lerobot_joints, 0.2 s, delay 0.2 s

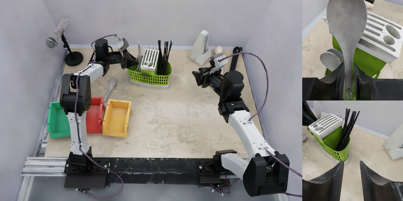R joints 5 62 42 15 -24 -2, 368 -193 279, 86 50 -10, 51 -86 -1, 30. L joints -7 127 90 16 63 12, 521 92 157, 30 -94 -16, -94 -32 11, 14. Camera -152 11 975, 47 0 -88, 1 -100 0
{"right_j1.pos": 5.0, "right_j2.pos": 62.3, "right_j3.pos": 41.5, "right_j4.pos": 14.6, "right_j5.pos": -24.1, "right_j6.pos": -1.9, "right_grip.pos": 35, "left_j1.pos": -7.2, "left_j2.pos": 126.5, "left_j3.pos": 89.6, "left_j4.pos": 15.8, "left_j5.pos": 63.0, "left_j6.pos": 12.2, "left_grip.pos": 16}

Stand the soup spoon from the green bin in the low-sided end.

{"right_j1.pos": 5.0, "right_j2.pos": 62.3, "right_j3.pos": 41.5, "right_j4.pos": 14.6, "right_j5.pos": -24.1, "right_j6.pos": -1.9, "right_grip.pos": 36, "left_j1.pos": -7.7, "left_j2.pos": 127.5, "left_j3.pos": 89.2, "left_j4.pos": 17.5, "left_j5.pos": 62.2, "left_j6.pos": 11.5, "left_grip.pos": 0}
